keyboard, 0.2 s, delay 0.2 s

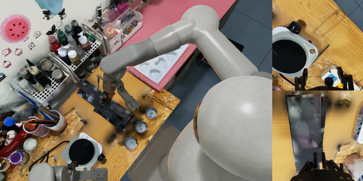R -138 872 295, -20 96 -21, -50 -29 -82, 9. L -241 847 -13, 0 100 0, 9 0 -100, 69. Camera 939, 0 92 39, 100 0 0

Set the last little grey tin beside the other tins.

R> a1 f21 s1 x9
